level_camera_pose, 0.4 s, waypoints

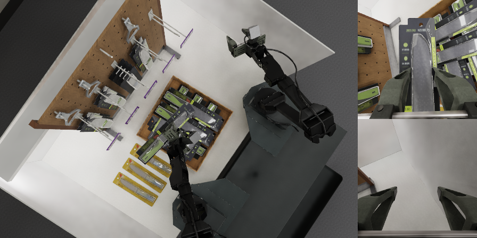R 249 1164 421, -41 56 72, 89 9 44, 68. L -14 1223 24, -4 76 65, 56 56 -62, 38. Camera 1436, 0 100 5, 100 0 0
R562791355459556572589509544068 L497806256496576565556556438038

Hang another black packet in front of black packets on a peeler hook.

R562791355459556572589509544069 L491801256472552581570568480000
